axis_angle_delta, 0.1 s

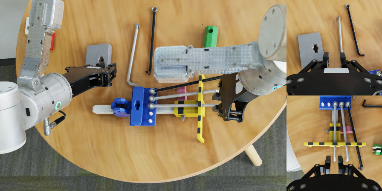R 499 -118 55, -2 47 -88, 100 4 0, 12. L 558 92 59, 56 -18 -81, -14 -98 12, 18. Camera 309 -208 715, 28 31 -91, 10 -95 -29

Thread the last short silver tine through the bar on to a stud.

right position: 0.2 -0.5 1.4; rotation: 0.59 -0.71 -0.38 0.3; gripper: 1.1
left position: 1.7 -1.1 0.0; rotation: 0.88 0.25 0.41 2.4; gripper: 1.9
